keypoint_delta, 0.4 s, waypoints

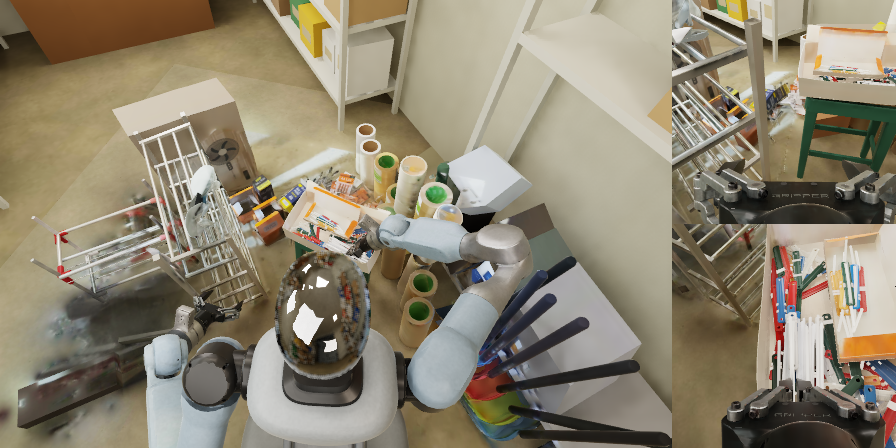R 58 1238 703, -45 86 22, 50 4 86, 6. L -321 1128 487, 27 57 78, 95 -1 -32, 104. Camera 1708, 1 83 56, 100 -1 0

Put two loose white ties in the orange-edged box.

R500460512511500527505494516
